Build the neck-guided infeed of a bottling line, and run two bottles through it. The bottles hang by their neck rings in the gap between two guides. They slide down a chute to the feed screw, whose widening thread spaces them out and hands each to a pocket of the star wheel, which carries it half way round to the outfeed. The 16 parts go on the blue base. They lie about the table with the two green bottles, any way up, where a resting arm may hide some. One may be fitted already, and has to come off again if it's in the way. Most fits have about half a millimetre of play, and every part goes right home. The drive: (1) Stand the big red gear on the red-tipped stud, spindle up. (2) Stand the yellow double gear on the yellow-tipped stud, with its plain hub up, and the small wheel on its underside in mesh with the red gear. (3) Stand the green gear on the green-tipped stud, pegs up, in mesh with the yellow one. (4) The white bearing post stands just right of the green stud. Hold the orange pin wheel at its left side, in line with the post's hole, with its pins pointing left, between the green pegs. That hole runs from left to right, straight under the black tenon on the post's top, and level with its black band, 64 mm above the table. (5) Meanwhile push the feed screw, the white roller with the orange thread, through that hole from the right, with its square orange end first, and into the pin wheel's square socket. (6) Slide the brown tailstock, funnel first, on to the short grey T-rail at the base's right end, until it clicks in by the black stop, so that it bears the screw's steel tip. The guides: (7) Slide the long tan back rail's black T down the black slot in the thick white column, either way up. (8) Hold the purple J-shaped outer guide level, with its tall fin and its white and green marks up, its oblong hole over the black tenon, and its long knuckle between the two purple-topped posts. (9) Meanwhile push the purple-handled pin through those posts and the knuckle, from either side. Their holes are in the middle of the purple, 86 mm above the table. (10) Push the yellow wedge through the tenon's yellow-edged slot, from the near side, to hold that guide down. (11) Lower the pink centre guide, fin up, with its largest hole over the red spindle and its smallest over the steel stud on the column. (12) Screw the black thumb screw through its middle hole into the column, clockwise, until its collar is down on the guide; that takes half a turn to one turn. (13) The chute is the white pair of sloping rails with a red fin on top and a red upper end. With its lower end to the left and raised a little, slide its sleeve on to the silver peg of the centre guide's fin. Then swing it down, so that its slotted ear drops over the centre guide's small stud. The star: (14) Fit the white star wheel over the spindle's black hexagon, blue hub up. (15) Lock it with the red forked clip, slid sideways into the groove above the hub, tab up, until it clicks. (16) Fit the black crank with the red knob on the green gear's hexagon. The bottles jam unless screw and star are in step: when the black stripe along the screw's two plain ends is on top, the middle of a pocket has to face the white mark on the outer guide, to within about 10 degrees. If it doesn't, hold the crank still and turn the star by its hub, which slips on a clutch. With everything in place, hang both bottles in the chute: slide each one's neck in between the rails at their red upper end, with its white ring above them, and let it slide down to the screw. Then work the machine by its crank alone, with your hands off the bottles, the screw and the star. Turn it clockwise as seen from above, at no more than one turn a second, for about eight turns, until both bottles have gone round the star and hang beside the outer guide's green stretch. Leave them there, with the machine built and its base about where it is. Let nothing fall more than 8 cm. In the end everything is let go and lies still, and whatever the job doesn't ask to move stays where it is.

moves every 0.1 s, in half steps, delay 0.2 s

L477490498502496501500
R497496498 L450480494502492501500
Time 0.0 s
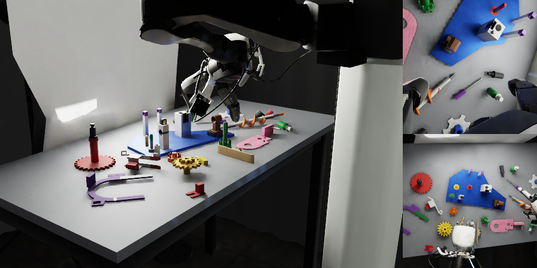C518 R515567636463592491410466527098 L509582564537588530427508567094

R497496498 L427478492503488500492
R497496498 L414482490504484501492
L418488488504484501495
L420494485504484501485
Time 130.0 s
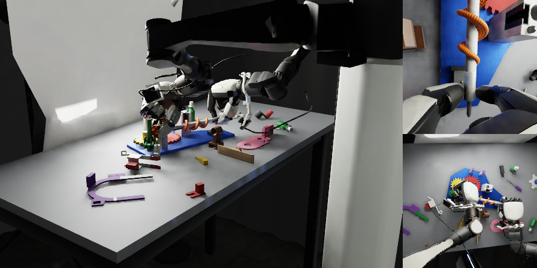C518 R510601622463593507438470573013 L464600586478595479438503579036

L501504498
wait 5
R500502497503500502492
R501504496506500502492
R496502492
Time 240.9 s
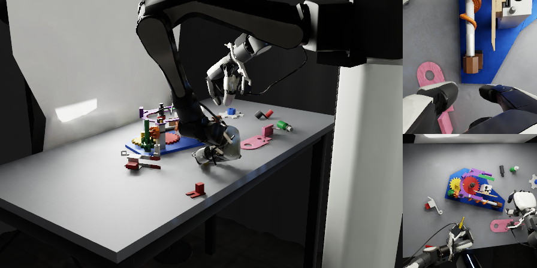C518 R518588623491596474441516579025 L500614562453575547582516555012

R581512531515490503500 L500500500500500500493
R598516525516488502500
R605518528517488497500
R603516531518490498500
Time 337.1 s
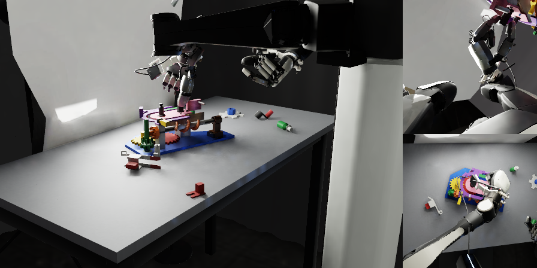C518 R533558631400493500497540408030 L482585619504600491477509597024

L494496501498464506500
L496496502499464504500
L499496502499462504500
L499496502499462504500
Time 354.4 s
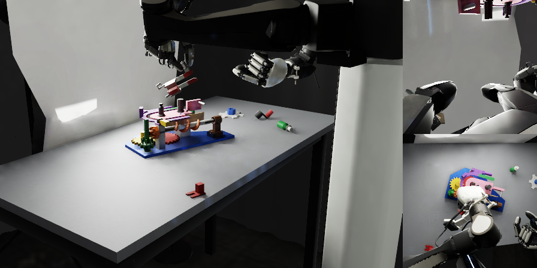C518 R526560621403501525475492403031 L487550584557582501423553535014

R497504480483504500500 L530498548503496490491
R494504481483504500500 L529498545503496490491
R491506481477508498500 L534500556502492487491
R491504479474510499500 L538502564502492484491
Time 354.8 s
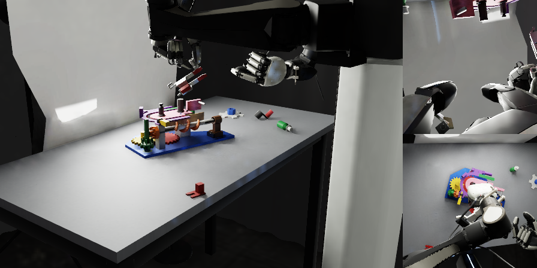C518 R524560619405505530470480407031 L494549595566575506427561532014

R490504473468510500500 L544500566502494484491
R488504469464512499500 L544498566502494484491
R485504465461512499500 L536498557501496488491
R485504462461512499500 L530498548501496491491
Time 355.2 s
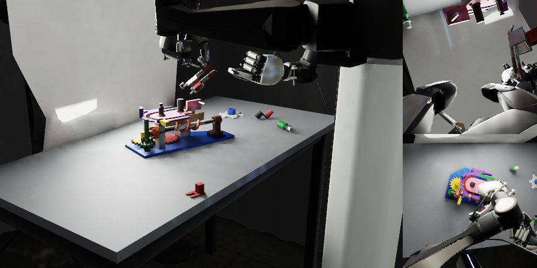C518 R522561617407511536462466414031 L500550605572569510432567529014

R485504462461512499500 L523500536502496494491
R483504461460512498500 L519500528
R483504461461512499500 L515500520501498496491
R483502461463512501500 L512498518
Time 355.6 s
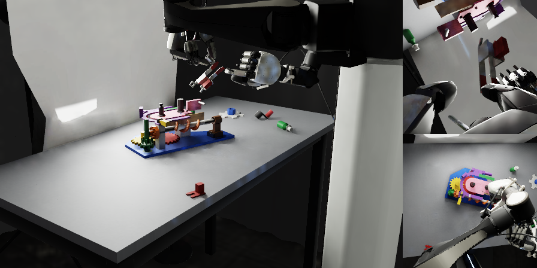C518 R520562613412522542453447430031 L505550614575565513435571528014

R489502468474506502500 L506498509
R490502469478504499500 L504498508
R488502475480506501500 L505500506
R491500479483504500500 L505500506
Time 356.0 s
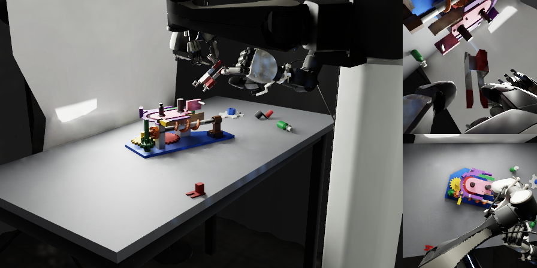C518 R518563609416531544448435445031 L507550617576563514436572527014

R492500477486502500500 L505500506
R492500480486504500500 L504498505500500497491
R491500481487502501500 L503498502
R493500483489502502500
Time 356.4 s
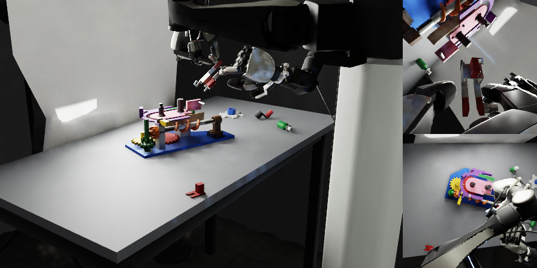C518 R516563606418536544445430455031 L508550618577563514436572527014

R495498487492502501500
R495498487493500500500
R495498489
R497498493
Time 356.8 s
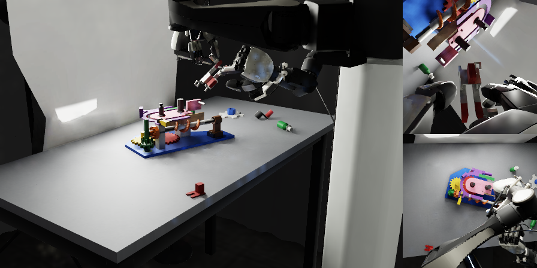C518 R515563604418538543445427459031 L508550618577562514436572527014

R499500494
R501500496
hold
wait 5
R486508510501504498500
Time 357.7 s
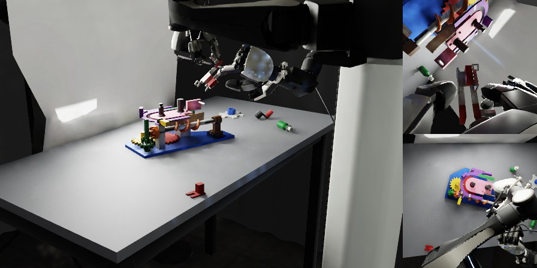C518 R515563603418538543445427460031 L508550618577562514437573527014

R473514518502508497500
R476510513504506498500
R479510509501504498500
R477510508
R481508509
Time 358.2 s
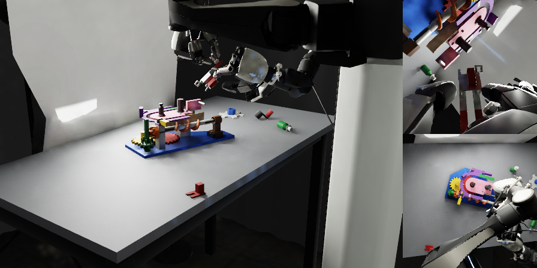C518 R511565605421540546442428462031 L508550618577562514437573527014

R484506508
R484506508
R487506508
R487504508
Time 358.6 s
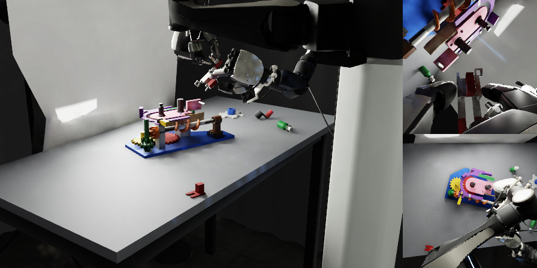C518 R508566607421540547441428462031 L508550618577562514437573527014

R487504508
R490504507
R491504506
R492504504
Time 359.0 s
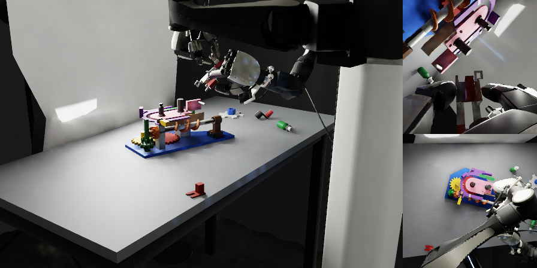C518 R506567608421540547442428462031 L508550618577562514437573527014

R492502504
R495500504500502500471
R498500503500502500471
R499498502502500501485
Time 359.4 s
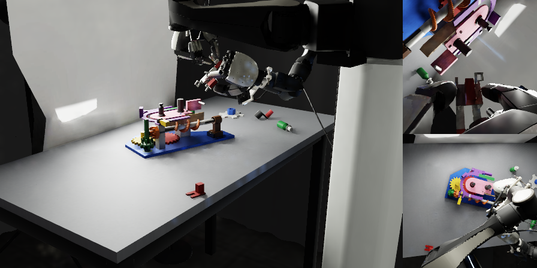C518 R505568609422541547441429463019 L508549618577562514436572527014

R498494499503498502491
R497494498503498502491
R500494497502498501492
R498496499
